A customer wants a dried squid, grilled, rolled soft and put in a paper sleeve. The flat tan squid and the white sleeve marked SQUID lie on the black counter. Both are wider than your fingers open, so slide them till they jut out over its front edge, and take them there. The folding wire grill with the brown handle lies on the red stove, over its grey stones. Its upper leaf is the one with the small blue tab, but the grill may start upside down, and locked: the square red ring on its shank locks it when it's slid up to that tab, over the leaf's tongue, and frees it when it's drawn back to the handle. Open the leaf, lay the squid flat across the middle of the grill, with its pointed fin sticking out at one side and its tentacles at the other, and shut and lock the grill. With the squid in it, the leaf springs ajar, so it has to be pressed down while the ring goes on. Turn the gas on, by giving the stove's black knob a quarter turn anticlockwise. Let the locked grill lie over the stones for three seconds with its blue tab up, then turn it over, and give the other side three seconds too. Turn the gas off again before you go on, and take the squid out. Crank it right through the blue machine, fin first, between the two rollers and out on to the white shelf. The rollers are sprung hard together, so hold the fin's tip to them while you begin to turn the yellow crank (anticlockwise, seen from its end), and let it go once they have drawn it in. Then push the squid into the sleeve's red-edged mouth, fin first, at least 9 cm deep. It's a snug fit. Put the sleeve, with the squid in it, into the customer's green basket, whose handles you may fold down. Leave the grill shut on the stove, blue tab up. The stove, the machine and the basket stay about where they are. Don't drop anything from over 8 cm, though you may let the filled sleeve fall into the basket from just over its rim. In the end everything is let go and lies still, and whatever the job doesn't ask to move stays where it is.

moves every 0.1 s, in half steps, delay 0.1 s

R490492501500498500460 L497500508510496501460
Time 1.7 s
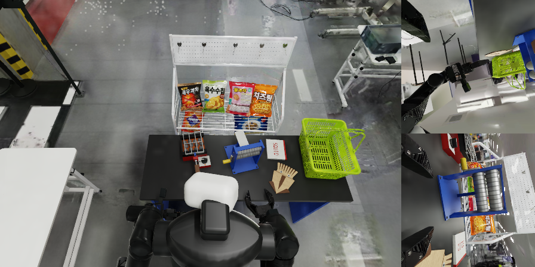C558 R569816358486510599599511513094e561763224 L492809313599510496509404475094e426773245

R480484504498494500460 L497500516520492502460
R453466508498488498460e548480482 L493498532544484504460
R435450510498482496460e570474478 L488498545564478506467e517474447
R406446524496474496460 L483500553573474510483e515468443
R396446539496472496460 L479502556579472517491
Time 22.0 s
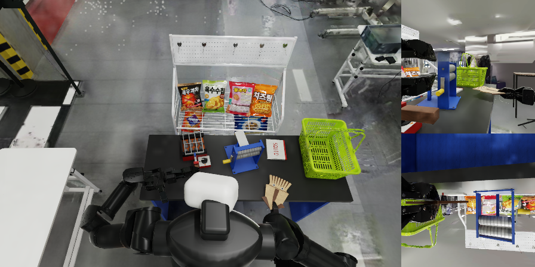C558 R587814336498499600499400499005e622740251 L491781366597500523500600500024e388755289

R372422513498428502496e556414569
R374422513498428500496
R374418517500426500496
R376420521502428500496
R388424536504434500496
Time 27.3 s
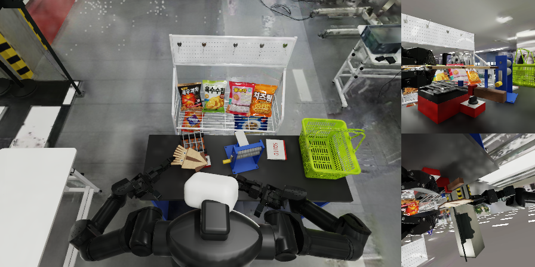C558 R523786361412513546507408538034e628738275 L451791388566500575499600501005e385750271

R418516583428514520500 L384536514498448500495
R416518583428516520500 L397530511500454500495
R415516581428518520500e424592542 L419524509498464498495
R411514579428520520500e413588553 L435518508500472500495
R419508577434522518500 L457512506500482500495
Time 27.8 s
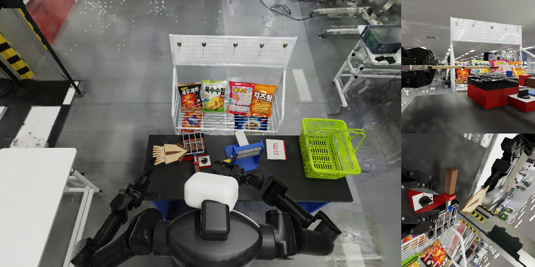C558 R504796382417532545531458586034e612760284 L426798392533500594500600500005e389753258

R423504572440520515500 L474508502500488500495
R439504559455518512500 L486504501500494500495
R451500550465516509500
R469502535475510506500
R480492526488506505500
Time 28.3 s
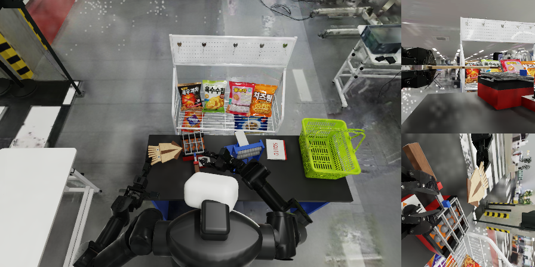C558 R490799395420543542546499589034e594771297 L423799392528500596500600500005e391755256

R493496513494504501500
R497496506
R498494504
R498494504
R498494504
R498494504
R498494504
R498494504
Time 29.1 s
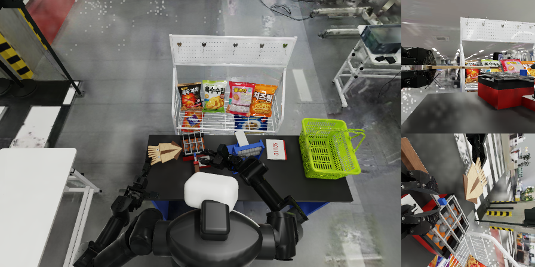C558 R489799396420544542547502588034e591771300 L423799392528500596500600500005e391755256

R498496502
hold
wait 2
R492504503
R483508507
R471516512
